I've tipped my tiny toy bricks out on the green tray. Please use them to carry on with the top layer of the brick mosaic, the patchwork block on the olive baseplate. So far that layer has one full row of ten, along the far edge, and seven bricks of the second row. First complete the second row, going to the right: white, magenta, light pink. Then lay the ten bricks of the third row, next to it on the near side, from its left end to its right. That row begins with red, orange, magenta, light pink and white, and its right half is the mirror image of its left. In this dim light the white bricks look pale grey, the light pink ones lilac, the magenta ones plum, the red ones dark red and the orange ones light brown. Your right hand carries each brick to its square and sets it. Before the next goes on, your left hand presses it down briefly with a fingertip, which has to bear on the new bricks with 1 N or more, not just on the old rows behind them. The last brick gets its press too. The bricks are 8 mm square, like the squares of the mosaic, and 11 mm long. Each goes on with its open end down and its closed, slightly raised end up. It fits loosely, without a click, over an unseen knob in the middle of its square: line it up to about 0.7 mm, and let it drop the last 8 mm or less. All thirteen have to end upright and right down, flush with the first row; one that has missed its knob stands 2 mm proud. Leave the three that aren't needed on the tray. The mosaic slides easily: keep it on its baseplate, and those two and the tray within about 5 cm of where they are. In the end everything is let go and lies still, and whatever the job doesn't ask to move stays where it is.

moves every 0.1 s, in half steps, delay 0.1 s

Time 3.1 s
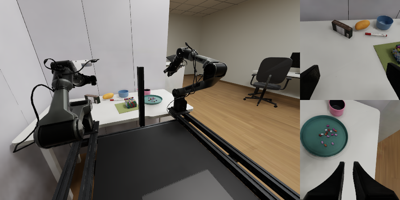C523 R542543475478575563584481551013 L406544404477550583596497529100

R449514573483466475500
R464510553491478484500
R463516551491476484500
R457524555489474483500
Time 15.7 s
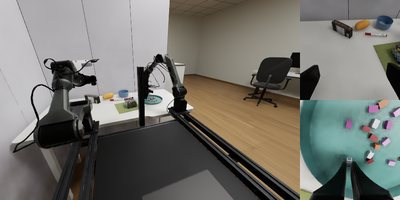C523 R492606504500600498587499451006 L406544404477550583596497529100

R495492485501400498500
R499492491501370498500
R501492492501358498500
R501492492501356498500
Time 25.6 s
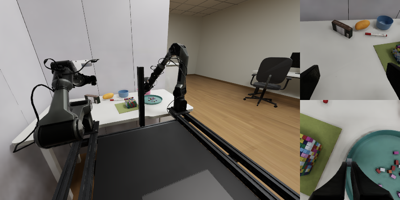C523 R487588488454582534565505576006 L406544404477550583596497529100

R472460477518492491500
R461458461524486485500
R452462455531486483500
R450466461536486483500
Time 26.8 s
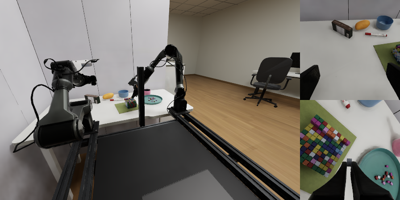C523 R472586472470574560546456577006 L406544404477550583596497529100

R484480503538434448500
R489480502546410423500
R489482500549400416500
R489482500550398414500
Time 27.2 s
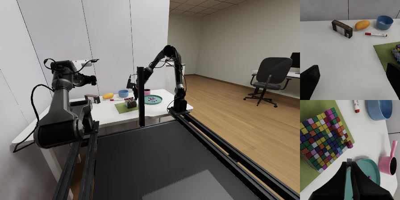C523 R471587472471572563501435576006 L406544404477550583596497529100

R489482500550398414500
R489482500550398414500
R491482501550398412500
R491482501548398411500
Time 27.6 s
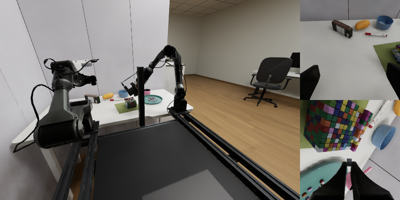C523 R472587472470571564431438538006 L406544404477550583596497529100

R491482501548398411500
R489482500548398413500
R491484501548400413500
R489488502533432444500
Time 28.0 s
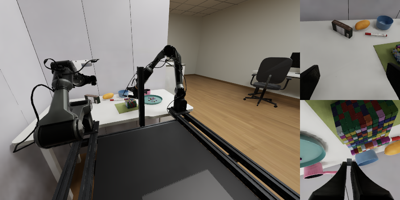C523 R472586473470570564405481475006 L406544404477550583596497529100

R483492505518464474500
R481494506506490496500
R478494507
R481490506
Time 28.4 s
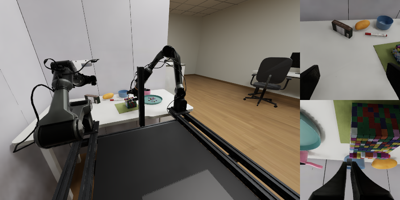C523 R471588473470570564411503455006 L406544404477550583596497529100

R485488505
R488486504501498504500
R490484503501498504500
R490484503500498506500
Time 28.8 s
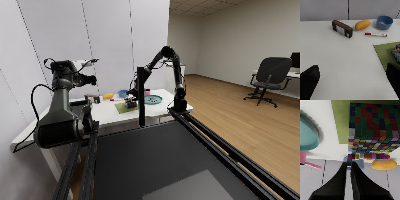C523 R471588473470570564411504454006 L406544404477550583596497529100

R490484503500498506500
R490486503
R492488499
R494490498
R496494499
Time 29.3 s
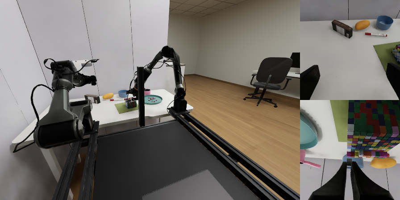C523 R470587474469570565411503454006 L406544404477550583596497529100

hold
hold
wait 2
R494504506
R490508511
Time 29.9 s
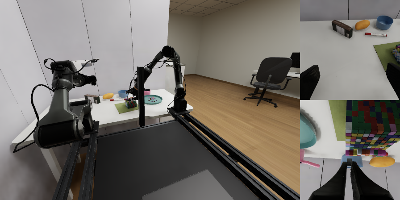C523 R469587473468570564412502453006 L406544404477550583596497529100

R486510514499498502500
R490514509
R492518506
R492520506
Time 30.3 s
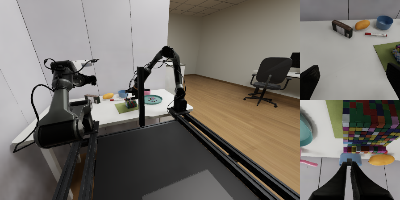C523 R467586476465569564412500452006 L406544404477550583596497529100

R490522505
R490524505
R495520502
R499516502
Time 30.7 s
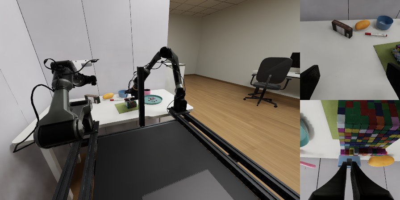C523 R465588476465569564412500452006 L406544404477550583596497529100

R502512501
R502512501
R503512499
R503512499
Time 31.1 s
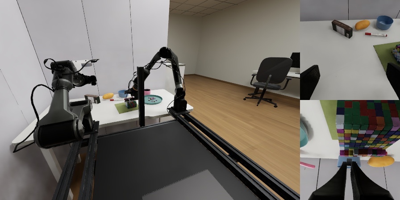C523 R465588477465569564412500452006 L406544404477550583596497529100

R503510499
R500506500
hold
hold
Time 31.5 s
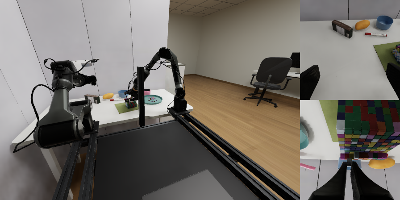C523 R465590477466569564412501453006 L406544404477550583596497529100

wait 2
R502506501
R502512501
R502512501
R501512503
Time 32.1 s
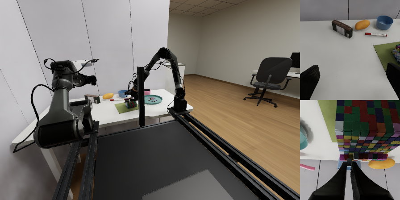C523 R465591477466569564412500453006 L406544404477550583596497529100

R501514503
R499512504
R497508503
R497502501
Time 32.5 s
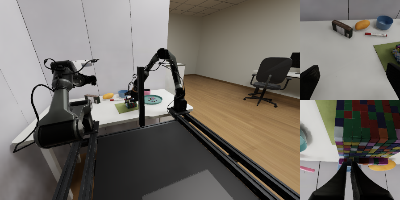C523 R465592477466569564412500453006 L406544404477550583596497529100

R497500501
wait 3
R497498501
R495498502
R493498502
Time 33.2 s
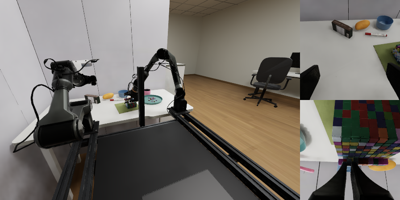C523 R464593477466569564412500453006 L406544404477550583596497529100

R496498501
hold
hold
hold
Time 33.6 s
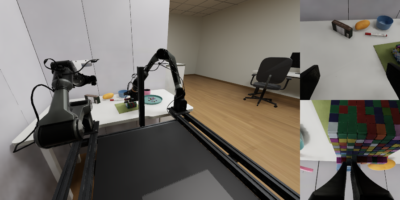C523 R463592478466569564412500453006 L406544404477550583596497529100

hold
R502502501501500498514 L504488512492512506460
R500502500500500500505 L508476524483522511460
L511466536478532515460
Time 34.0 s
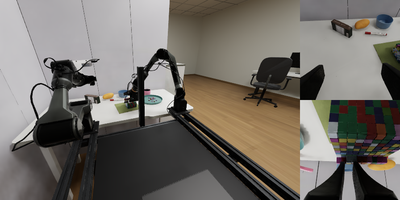C523 R463592478466569564412500453013 L406543405478552582596499526076

L513462541478536515460
R502488494 L516464546479538516460
R504476489 L516468550479538516464
R507462486 L515472554479538516480
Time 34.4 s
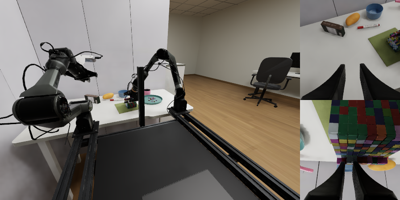C523 R463592478466570564412500453011 L407538410488561578599508509021

R506448483 L515474558481538517500
R521454501494514498500 L516480563481538517500
R538464520489528496500 L520482564482540515500
R550478539483538494500 L523488567483540513500
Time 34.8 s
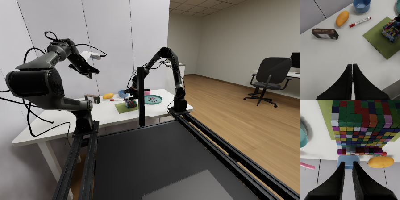C523 R464587476467571562411500453011 L409535420497570571597518486000

R559488550481542493500 L527492569483542513500
R560494557481542493500 L532500571483542513500
R560496559479542495500 L534504571483542511500
R558500559478542496500 L536510572483542511500
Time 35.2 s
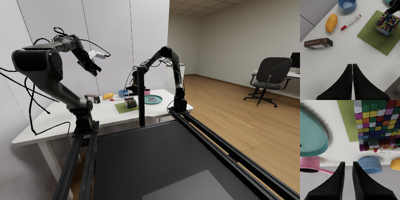C523 R473586483485579559403499477011 L413534433507579561588524460000

R558502559478542496500 L538514573485542512500
R556508558478540496500 L544520573486542510500
R556516558476540496500 L546526574486542510500
R540516536484526497500 L533518550490530505500
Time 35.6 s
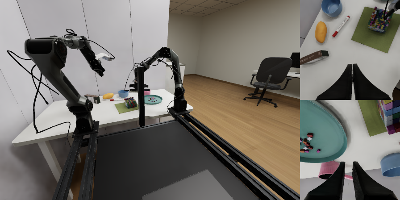C523 R481586493498586550400498500011 L419538446514586550574524437000

R537518532484526498500 L535520546492528506500
R538520537479528499500 L541524553492532506500
R530516530483522500500 L536522542492526504500
R535518532481524500500 L540528544492528504500
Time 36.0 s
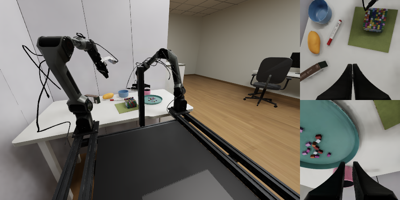C523 R485589499505590542401498515011 L423542454518589542563522426000

R537524534478526501500 L545534548492532504500
R529520527480522502500 L540528542493528502500
R532524528480522502500 L542536543492528504500
R532528528478524503500 L548540545492530504500
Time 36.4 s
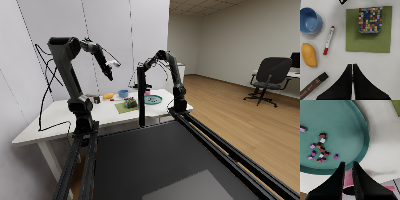C523 R491593506509595531405499530011 L429549462521592533548519414000

R526526522480520503500 L544536539493528502500
R525530519476520507500 L546544538493528502500
R524534517474520508500 L549548536493530502500
R519532513476518507500 L548544532493528502500
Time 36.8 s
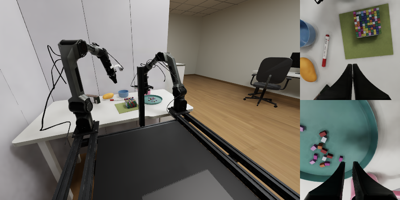C523 R494597511508598519409500541011 L435556468523594524533516407000

R516536508476518508500 L551550531493528502500
R511540504473516510500 L553554531493530502500
R506538500473514510500 L550552526493530502500
R506524496483542507500 L551558524494530500500
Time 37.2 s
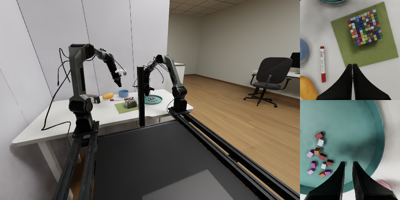C523 R497604514504600505414501550011 L443566474524596515517511402000

R505508493490570503500 L552560521494530500500
R503500492496584501500 L551558518494528500500
R502498494496564501500 L538538513494520500500
R502498494496554501500 L531530509496516499500
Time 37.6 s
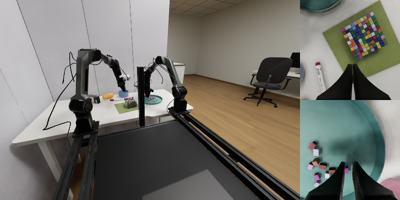C523 R497606514502600500431501573011 L449576476525597507502507400000

R502498494498548499500 L530526506496514499500
R503500492498546499500 L528528504496514499500
R503500492498542499500 L527526501496512499500
R503500492498534499500 L525520500497510497500
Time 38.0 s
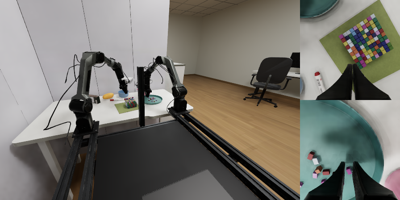C523 R496606514502600500456501590011 L453582478524597503493505400000

R503500492498528499500 L523514502497508497500
R505500493498524499500 L521512501499508497500
R505500493498522499500 L519512500499508497500
R505500493498522499500 L519512500499506497500
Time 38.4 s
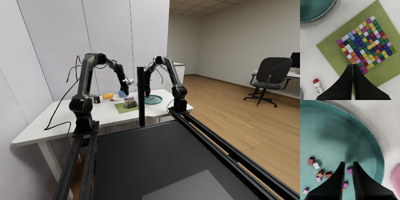C523 R496606514502600499470501595011 L455586478524597500488503401000

R503500492498520499500 L518510502499506497500
R503500492498562499500 L516506503
R503500492498602499500 L514500503
R505500493498634499500 L513498500
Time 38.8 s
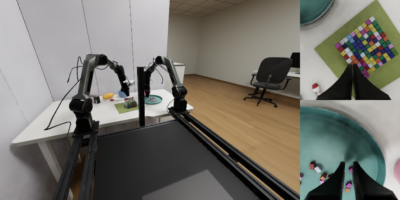C523 R496606514502600499483501599011 L456588478524597499486502401000

R505500493498644499500 L511496500
R505500493498646499500 L511496500
R505500493497646501500 L511496500
R505500491497644501500 L509498499
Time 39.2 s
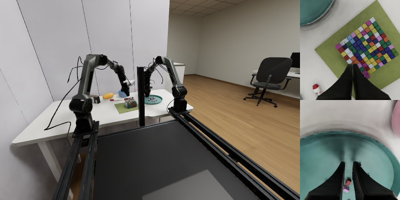C523 R496606515501600499565500576011 L457588478525597499486503401000

R503500491498644499500 L506500500
R503500492498646499500 L503500499
R503498492498646499500
R500498494497646501500
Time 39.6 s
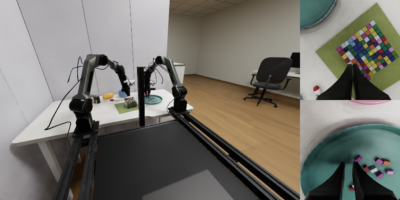C523 R496606515501600499600499505011 L457587479526597499485503401000

R500498494497646501500
R500498494498598499500
R502498494498552499500
R502498494498516499500
